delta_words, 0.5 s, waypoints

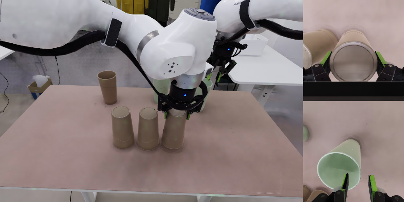R 291 370 664, -7 100 0, 100 7 -3, 38. L 101 403 439, 0 99 17, 100 1 -3, 70. Camera 555, 2 61 79, 100 -3 0

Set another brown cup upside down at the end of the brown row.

R down 22 away 2 tipaway 0 close 1 L right 2 down 14 away 2 tipaway 0 close 40
